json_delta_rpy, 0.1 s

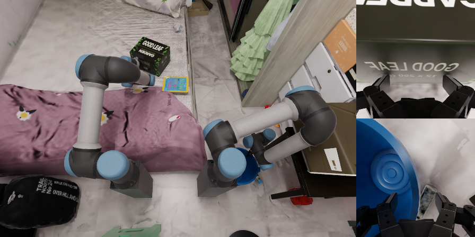R 212 -566 238, -10 10 -99, 70 -70 -14, 60. L 832 223 490, 57 -29 -77, -46 -89 0, 85. Camera -188 -16 1557, 47 -1 -88, -2 -100 0

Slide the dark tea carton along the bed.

{"left": {"position": {"x": 11.2, "y": -6.7, "z": -0.1}, "rotation": {"roll": 0.0, "pitch": 0.1, "yaw": 0.9}}}
